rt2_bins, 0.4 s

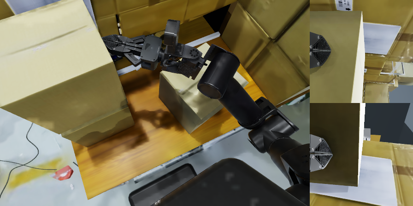R 546 1 471, 62 78 6, 78 -63 7, 0. L 532 276 474, 51 -86 -2, -86 -51 3, 0. Camera 162 25 896, 34 -16 -93, -42 -91 0

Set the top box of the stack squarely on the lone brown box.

0 128 131 118 128 128 128 255 129 131 119 130 128 129 255
